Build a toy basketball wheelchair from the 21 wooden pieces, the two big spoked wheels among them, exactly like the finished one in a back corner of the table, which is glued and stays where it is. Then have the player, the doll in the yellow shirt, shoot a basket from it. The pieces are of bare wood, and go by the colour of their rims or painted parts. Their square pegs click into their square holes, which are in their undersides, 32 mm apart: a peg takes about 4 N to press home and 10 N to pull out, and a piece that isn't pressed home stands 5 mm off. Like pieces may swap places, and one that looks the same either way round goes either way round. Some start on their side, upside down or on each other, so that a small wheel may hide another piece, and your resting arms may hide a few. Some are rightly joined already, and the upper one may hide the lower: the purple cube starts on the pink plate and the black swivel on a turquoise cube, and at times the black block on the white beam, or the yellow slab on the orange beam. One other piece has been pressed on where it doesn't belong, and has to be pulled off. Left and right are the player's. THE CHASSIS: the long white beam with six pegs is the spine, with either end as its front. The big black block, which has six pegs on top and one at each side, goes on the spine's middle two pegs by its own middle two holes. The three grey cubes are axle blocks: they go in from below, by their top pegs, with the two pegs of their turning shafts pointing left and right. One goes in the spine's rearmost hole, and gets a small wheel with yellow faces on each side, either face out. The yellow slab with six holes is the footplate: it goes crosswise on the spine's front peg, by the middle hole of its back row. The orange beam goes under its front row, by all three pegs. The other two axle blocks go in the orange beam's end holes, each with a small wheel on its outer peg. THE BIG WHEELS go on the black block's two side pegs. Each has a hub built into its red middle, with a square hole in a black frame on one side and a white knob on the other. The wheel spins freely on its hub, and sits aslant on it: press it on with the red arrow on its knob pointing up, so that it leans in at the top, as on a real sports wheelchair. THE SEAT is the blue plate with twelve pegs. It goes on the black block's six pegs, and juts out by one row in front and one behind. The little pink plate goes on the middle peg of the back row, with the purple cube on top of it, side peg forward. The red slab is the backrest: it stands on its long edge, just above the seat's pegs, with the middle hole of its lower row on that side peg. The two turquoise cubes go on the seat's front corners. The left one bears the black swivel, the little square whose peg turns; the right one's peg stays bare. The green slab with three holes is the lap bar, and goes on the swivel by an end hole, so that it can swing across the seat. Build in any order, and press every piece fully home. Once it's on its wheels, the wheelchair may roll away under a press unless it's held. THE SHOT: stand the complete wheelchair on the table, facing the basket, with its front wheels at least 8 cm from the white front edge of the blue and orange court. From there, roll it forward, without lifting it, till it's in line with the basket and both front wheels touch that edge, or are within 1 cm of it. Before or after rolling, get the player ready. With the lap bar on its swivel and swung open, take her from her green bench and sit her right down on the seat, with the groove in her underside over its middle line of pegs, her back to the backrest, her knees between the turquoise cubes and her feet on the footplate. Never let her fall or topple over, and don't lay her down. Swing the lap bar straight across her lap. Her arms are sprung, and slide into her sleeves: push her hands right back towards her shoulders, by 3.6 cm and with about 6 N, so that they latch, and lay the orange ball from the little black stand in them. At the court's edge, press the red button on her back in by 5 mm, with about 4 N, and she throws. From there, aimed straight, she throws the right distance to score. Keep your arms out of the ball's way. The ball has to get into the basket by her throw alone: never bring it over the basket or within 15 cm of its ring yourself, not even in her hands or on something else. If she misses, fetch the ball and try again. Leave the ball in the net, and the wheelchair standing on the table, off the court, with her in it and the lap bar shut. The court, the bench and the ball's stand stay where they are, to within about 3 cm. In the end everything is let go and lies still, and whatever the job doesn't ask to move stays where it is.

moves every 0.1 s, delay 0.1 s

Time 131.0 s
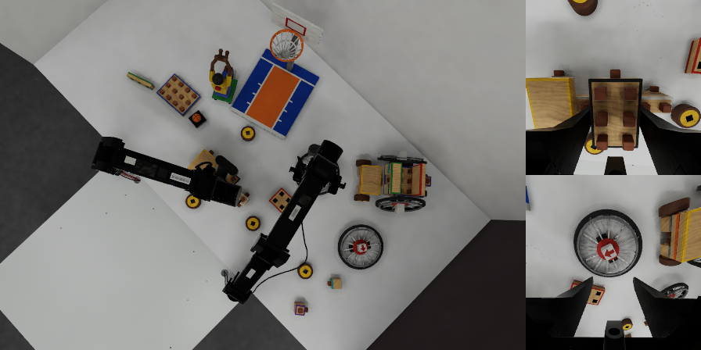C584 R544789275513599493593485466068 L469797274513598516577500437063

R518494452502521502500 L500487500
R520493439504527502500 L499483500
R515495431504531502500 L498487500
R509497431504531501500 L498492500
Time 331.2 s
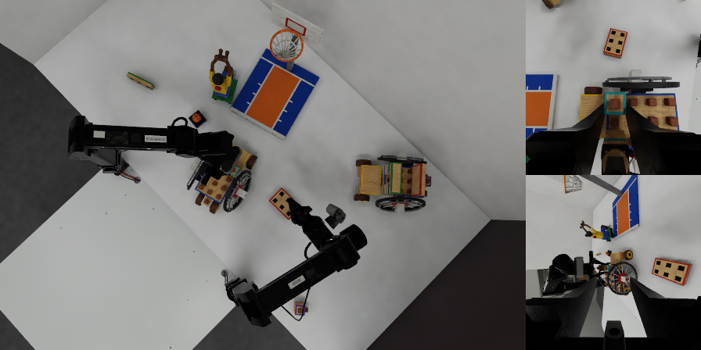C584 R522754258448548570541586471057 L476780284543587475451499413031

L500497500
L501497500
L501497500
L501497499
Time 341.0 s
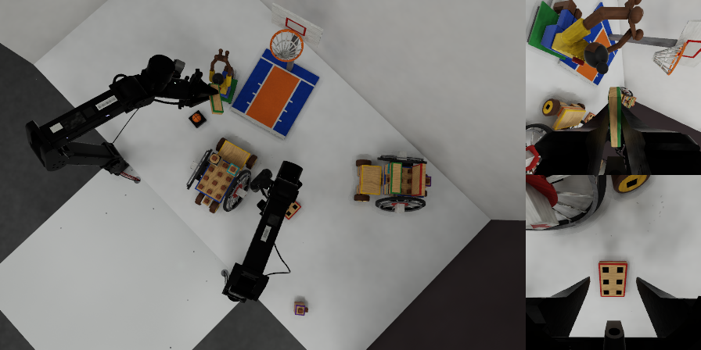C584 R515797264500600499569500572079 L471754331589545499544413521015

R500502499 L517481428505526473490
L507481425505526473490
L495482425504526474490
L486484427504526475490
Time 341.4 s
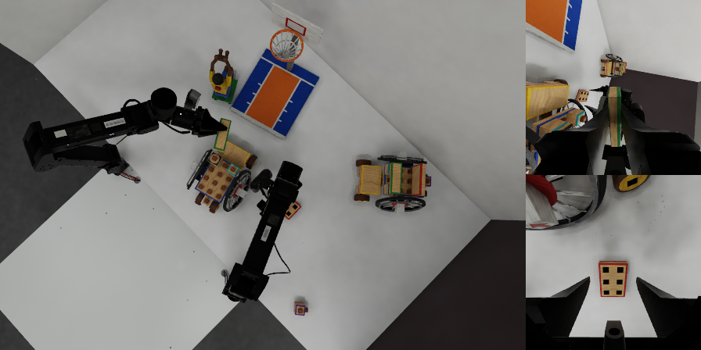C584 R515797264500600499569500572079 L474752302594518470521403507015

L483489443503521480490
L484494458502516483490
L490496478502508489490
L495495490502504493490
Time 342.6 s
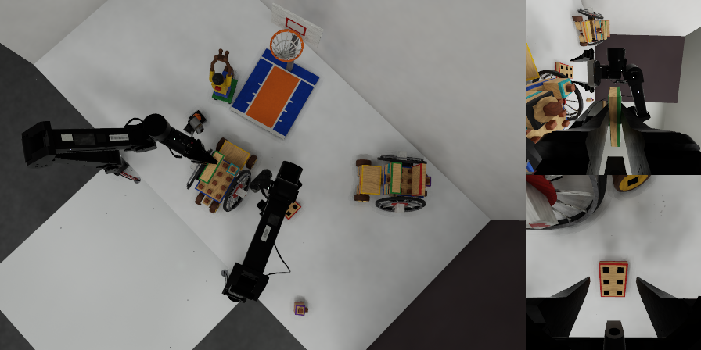C584 R515797264500600499569501572079 L469752285587501451502400503015

hold
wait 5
L501502503501501500490
L502505506
L503509512501502500490
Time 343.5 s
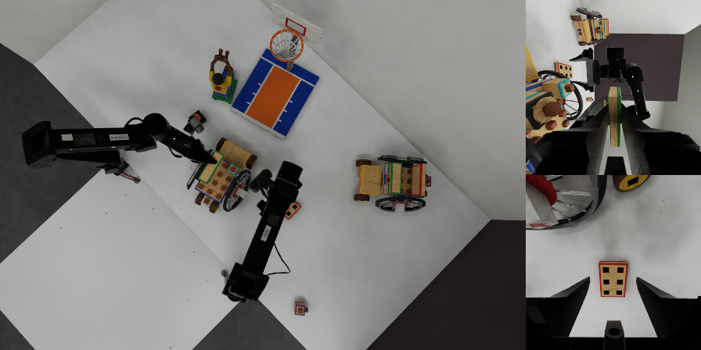C584 R515797264500600499569501572079 L469752285586501450502400502015

L504510515
L505512518501503499490
L506512518501503498490
L505512518501503498490
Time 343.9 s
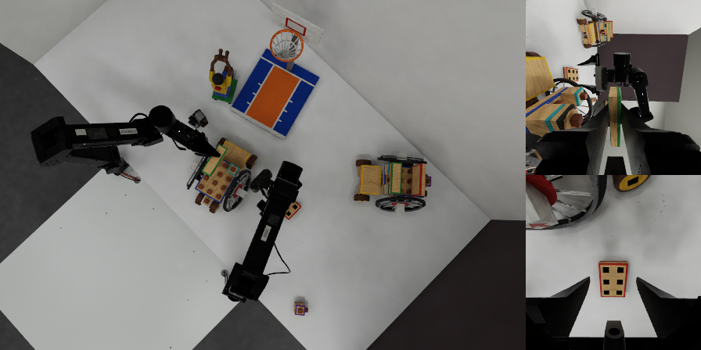C584 R515797264500600499569501572079 L471759292585502447503400501015

L505511517501503498490
L504510516501503499490
L504509514501503499490
L503507511
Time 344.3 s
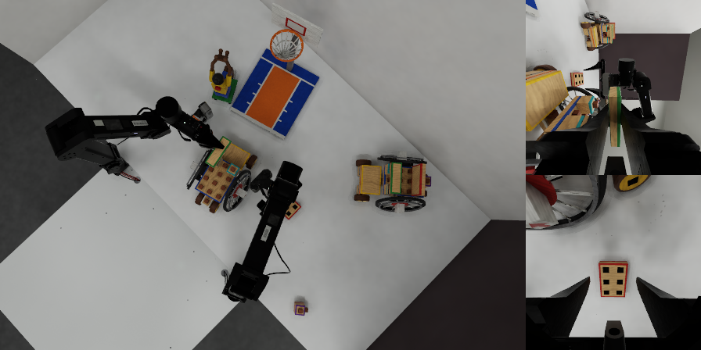C584 R515797264500600499569501572079 L472763299583501444502400501015

L502506508
L502504506
L502502504501501500490
L501502503
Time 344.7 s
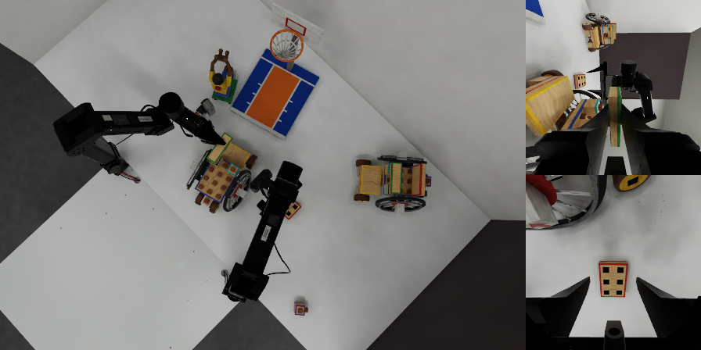C584 R515797264500600499569501572079 L473765301582501443501400500015

L500503502
L501504501
L501503500
hold
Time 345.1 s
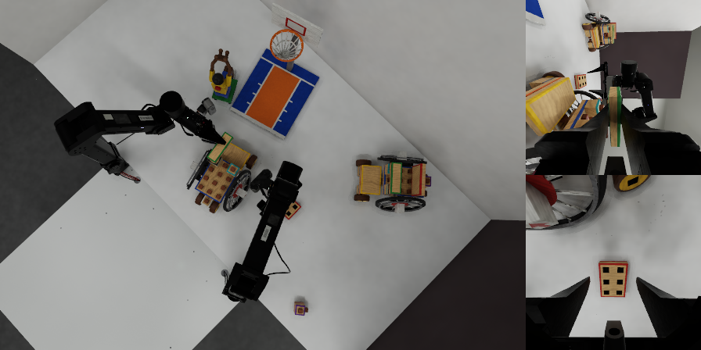C584 R515797264500600499569501572079 L473765301582501443501400499015

hold
hold
L500502500
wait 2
L500502501
L500503501
L500502500
L500502500
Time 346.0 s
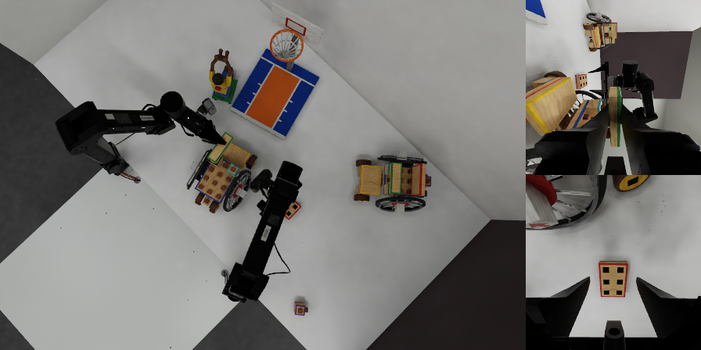C584 R515797264500600499569501572079 L473766301582501443501400499015

L500502501
L500503500
L500504500
L500505501
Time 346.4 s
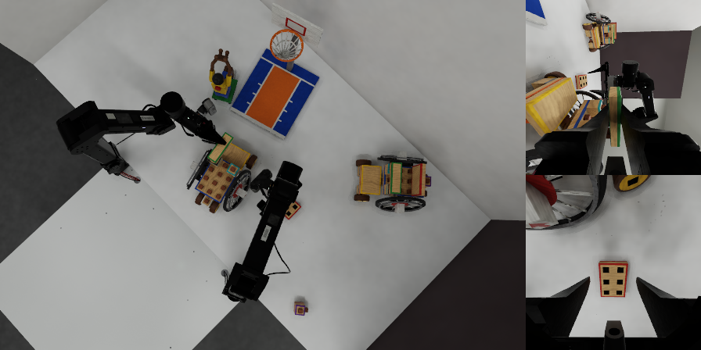C584 R515797264500600499569501572079 L473766301582501443500400499015

L500505500
L500505500
L500505500
L500506500
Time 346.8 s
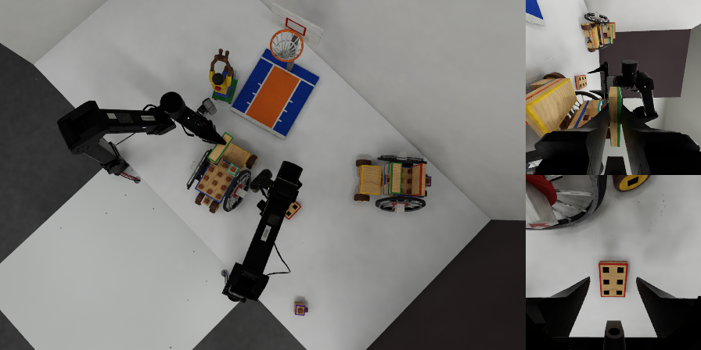C584 R515797264500600499569501572079 L473766301582500443499400498015

L500506500
L500505500
L500505500
L500505500
L500505500
L499500500
L499496500
L499497500
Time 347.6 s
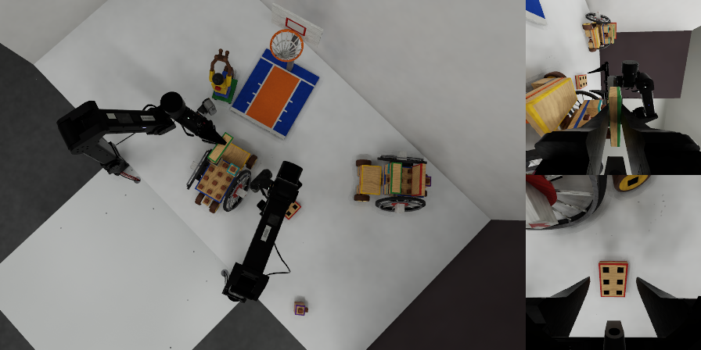C584 R515797264500600499569501572079 L473767301582501443501400500015

L499497500
L500497500
L500499500
L499499500
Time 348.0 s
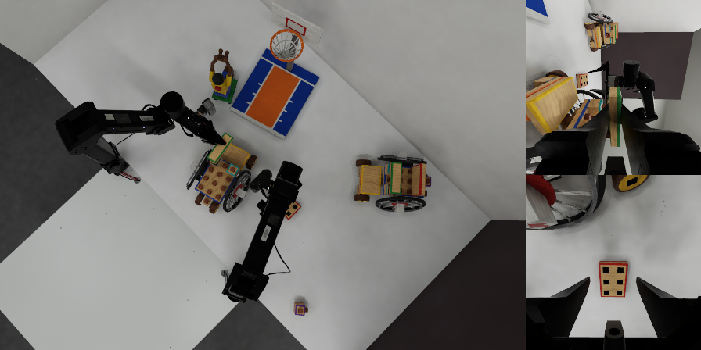C584 R515797264500600499569501572079 L473767301582502443502400500015

L498499499
L498500500
L499500502
L500500502
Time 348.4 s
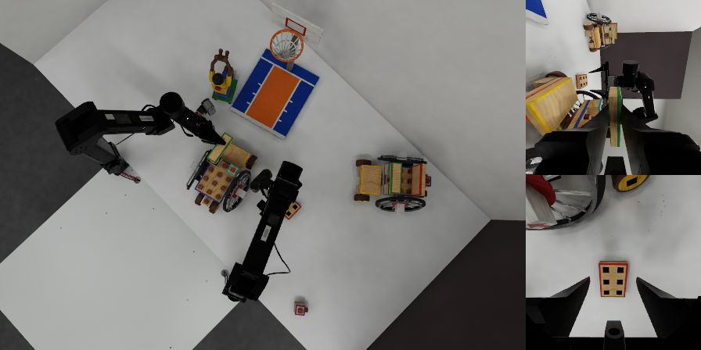C584 R515797264500600499569501572079 L473767301582501443501400499015

L502500502
L502500501
L502500500
L501500499
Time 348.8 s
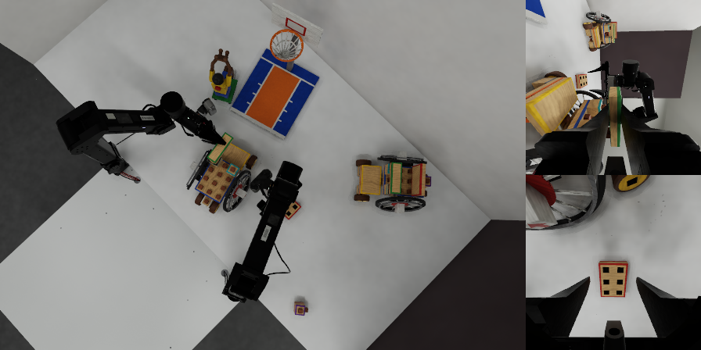C584 R515797264500600499569501572079 L473767301582501442501400499015

L500500498
L499502500
L499504501
L499504501
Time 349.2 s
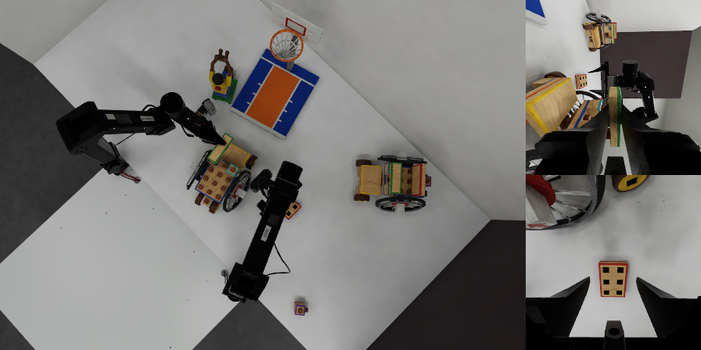C584 R515797264500600499569501572079 L473766301582501443500400499015

L499504501
L499504501
L499504501
L499504501
L499504501
L499505501
L499504501
L499500502
L500495502
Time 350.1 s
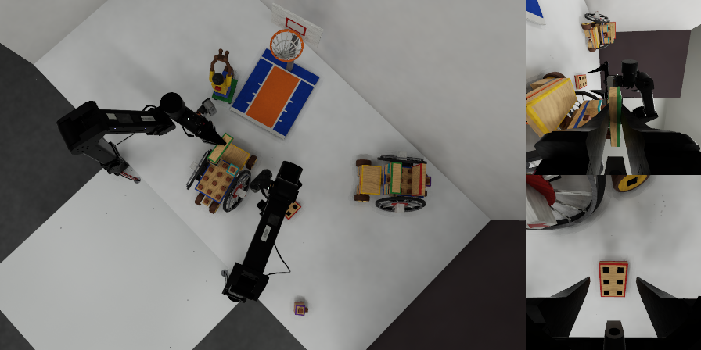C584 R515797264500600499569501572079 L473767301582501443500400499015

L497487492
L494479482
L494475477
L495478479500499499490
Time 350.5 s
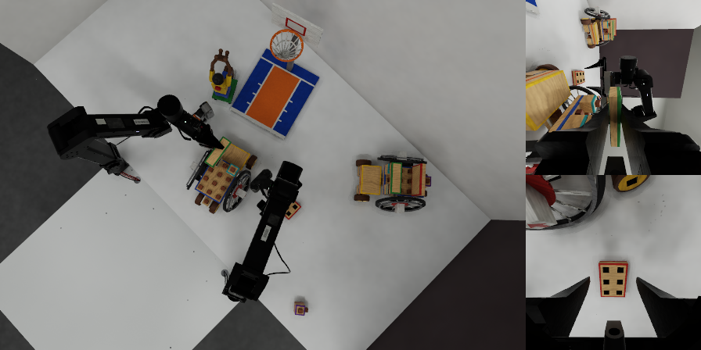C584 R515797264500600499569501572079 L471761295582502442502400499015

L495480482
L495481484
L496482486
L497484487
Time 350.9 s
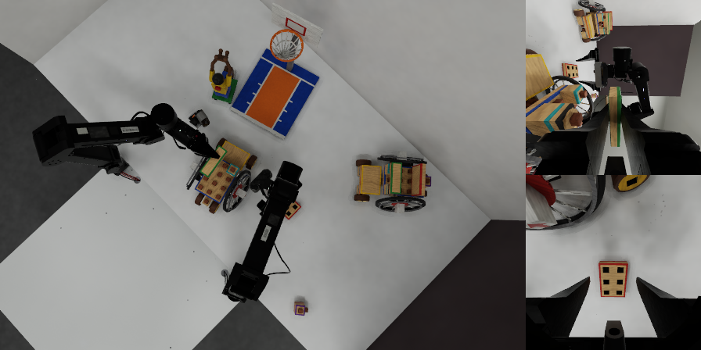C584 R515797264500600499569501572079 L469756288582502443502400500015

L498486491
L499487494
L500490497
L500491499
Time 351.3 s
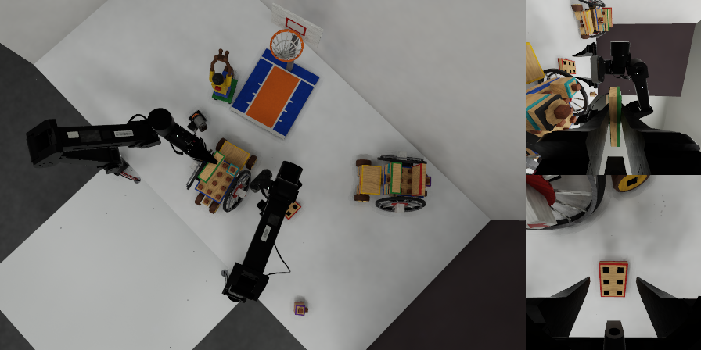C584 R515797264500600499569501572079 L468754285582503443504400500015

L500491501
L500491501
L500491501
L500491501
L501493501
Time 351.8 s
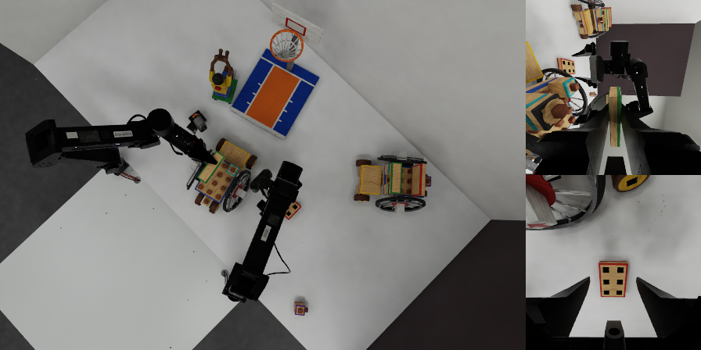C584 R515797264500600499569501572079 L468753285582503443503400500015

L501495501
L500497501
hold
hold
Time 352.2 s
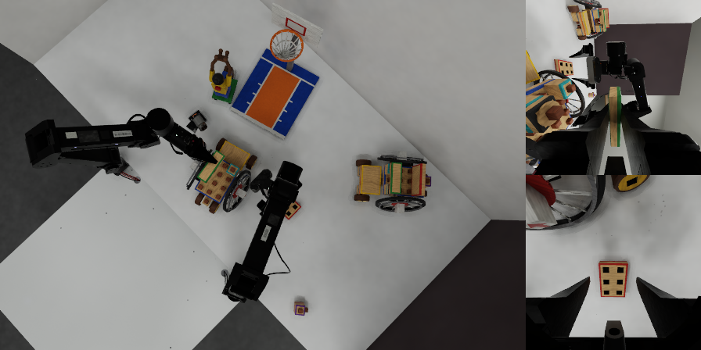C584 R515797264500600499569501572079 L468752285582502443502400499015

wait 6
L501503503
L502506507
L503511513500499500490
L504516516
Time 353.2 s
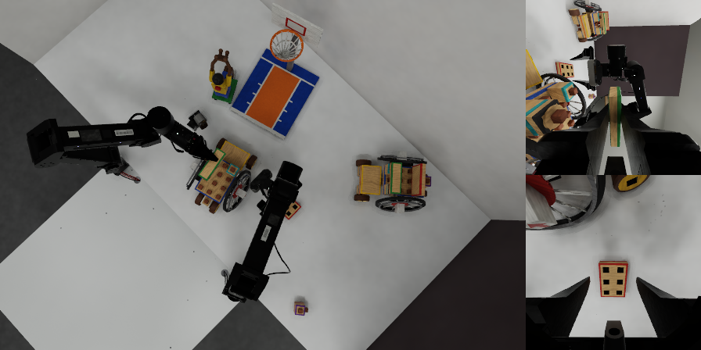C584 R515797264500600499569501572079 L469754288583501445501400500015

L504518519
L504519519
L503517518500500500490
L503514515
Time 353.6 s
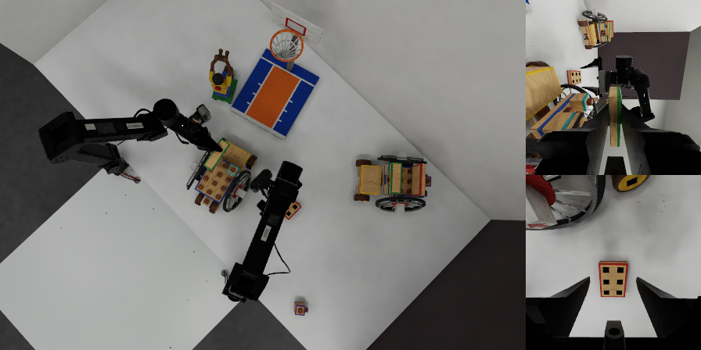C584 R515797264500600499569501572079 L472761296584502446502400500015

L502511512
L502510510
L501506506
L500504503
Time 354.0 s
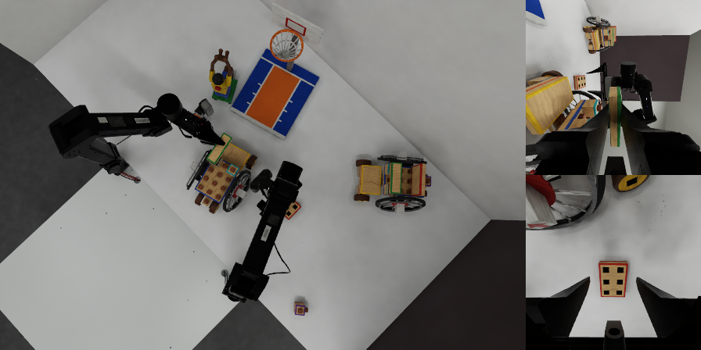C584 R515797264500600499569501572079 L473764301584502446502400500015

L500504501
L500504500
L499503499
L499502499
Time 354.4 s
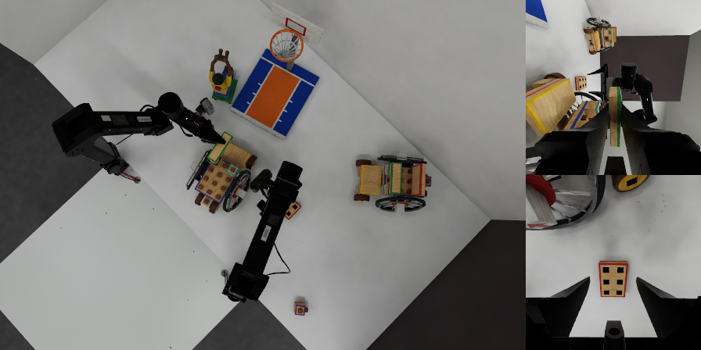C584 R515797264500600499569501572079 L473765302584501446501400500015

L499503499
L499503499
L499503499
L499503499
